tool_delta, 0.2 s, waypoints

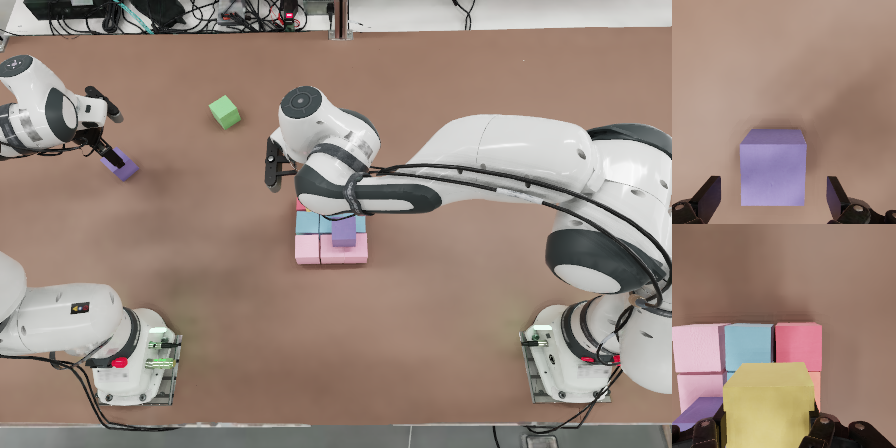R -55 881 415, 2 100 0, -1 0 100, 56. L -634 962 565, 0 100 0, 75 0 -66, 86. Camera 1039, -1 94 35, 100 1 0

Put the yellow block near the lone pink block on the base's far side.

R505503546499501500459 L503496535500500501499
